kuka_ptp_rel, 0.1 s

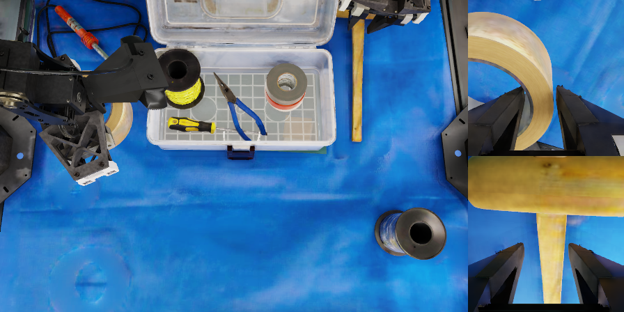R joints -51 8 33 12 43 33, 254 -231 38, 0 17 -99, -6 -98 -17, 34. L joints -1 -15 30 -1 76 -25, -6 202 175, -1 1 -100, -91 -41 0, 19. Camera -140 11 678, 21 0 -98, 1 -100 0

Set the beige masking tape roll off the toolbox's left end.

R: PTP_REL {A1 -0.03, A2 0.53, A3 0.32, A4 0.21, A5 -0.82, A6 -0.32}
R: GRIP(33.5)
L: PTP_REL {A1 0.64, A2 1.27, A3 3.59, A4 -0.12, A5 -4.98, A6 -1.41}
L: GRIP(0.0)
